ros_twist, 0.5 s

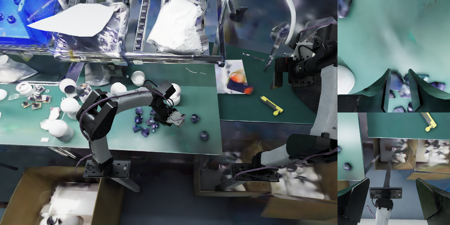R 265 -391 325, 47 0 -88, 0 -100 0, 87. L 233 70 54, -17 -41 -90, -86 50 -7, 33. Camera -172 37 886, 48 2 -87, 3 -100 -1

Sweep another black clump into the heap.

right_twist: {linear: {x: 0.000, y: 0.000, z: 0.000}, angular: {x: 0.00, y: 0.00, z: 0.00}}
right_gripper: {position: 0.087}
left_twist: {linear: {x: 0.036, y: -0.139, z: -0.004}, angular: {x: 0.02, y: 0.00, z: 0.22}}
left_gripper: {position: 0.026}
